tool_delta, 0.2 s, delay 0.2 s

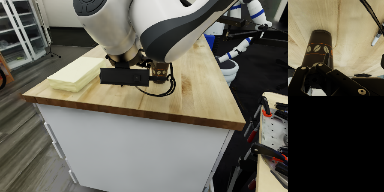R -28 238 526, 15 69 71, -98 2 19, 88. Camera 333, -1 57 82, 100 1 0

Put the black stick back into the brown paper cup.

R509536489494517495500
